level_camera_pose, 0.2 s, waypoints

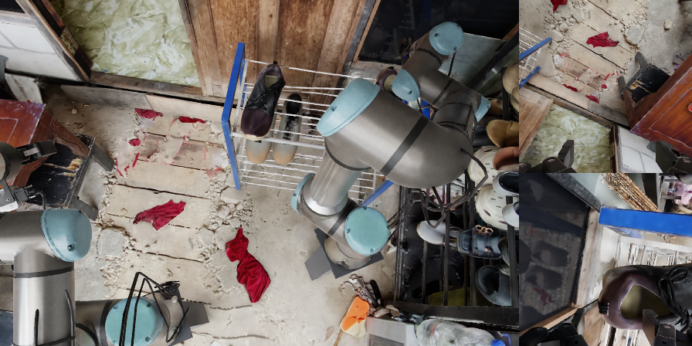R 444 987 731, -1 92 39, 3 39 -92, 64. L -490 713 306, -18 87 46, -93 0 -36, 87. Camera 1146, 0 94 35, 100 0 0
R611747433499592539503539408064 L378678327482587546407500464087

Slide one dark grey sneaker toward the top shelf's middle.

R611748433499592539503539408064
